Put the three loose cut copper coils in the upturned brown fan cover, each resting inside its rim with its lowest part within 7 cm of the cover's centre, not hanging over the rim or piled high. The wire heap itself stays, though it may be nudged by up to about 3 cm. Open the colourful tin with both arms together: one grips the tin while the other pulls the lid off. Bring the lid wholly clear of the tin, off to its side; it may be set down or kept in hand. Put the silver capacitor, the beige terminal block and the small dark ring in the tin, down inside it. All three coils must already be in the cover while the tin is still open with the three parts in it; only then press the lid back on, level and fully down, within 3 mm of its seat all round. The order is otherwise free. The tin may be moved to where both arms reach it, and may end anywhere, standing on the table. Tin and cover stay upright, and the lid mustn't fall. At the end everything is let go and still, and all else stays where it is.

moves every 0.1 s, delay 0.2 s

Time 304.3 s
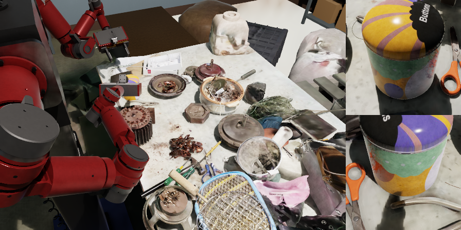C543 R449679486500553585600500500078e472646361 L437674535543544421412500452078e384659530

hold
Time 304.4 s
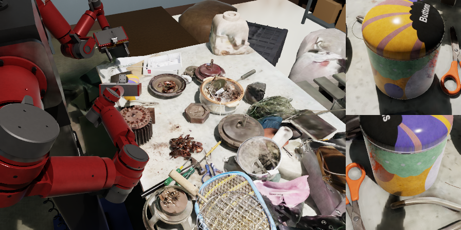C543 R449679486500553585600500500078e472646361 L437674535543544421412500452078e384659530

done
